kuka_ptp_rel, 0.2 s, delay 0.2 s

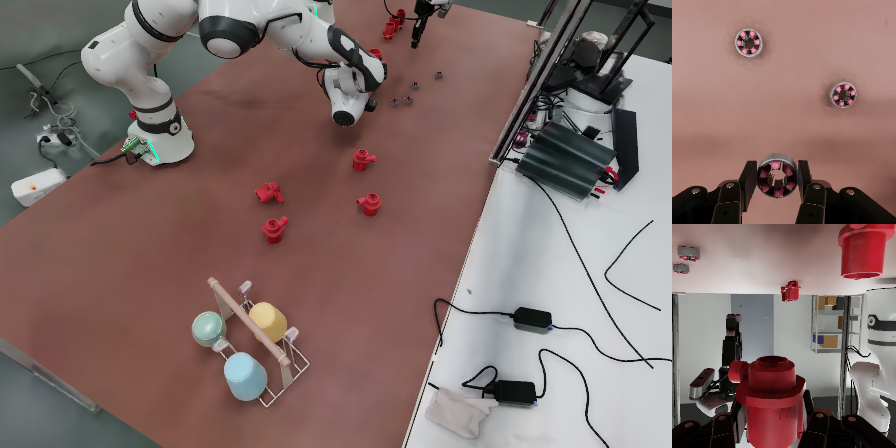R joints 1 51 39 -105 94 123 23, 455 64 187, -15 99 0, -99 -15 -4, 50. L joints -25 13 7 -127 -7 140 -13, 524 370 137, -2 -4 -100, 4 -100 4, 36. Camera 853 -1126 859, -22 56 -80, 89 44 6

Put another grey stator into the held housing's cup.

R: PTP_REL {A1 0.05, A2 -0.21, A3 -0.04, A4 -0.15, A5 0.17, A6 0.04, A7 -0.11}
R: GRIP(10.2)
L: PTP_REL {A1 -1.13, A2 -0.97, A3 -0.80, A4 0.38, A5 0.26, A6 -0.86, A7 -2.43}
L: GRIP(0.0)
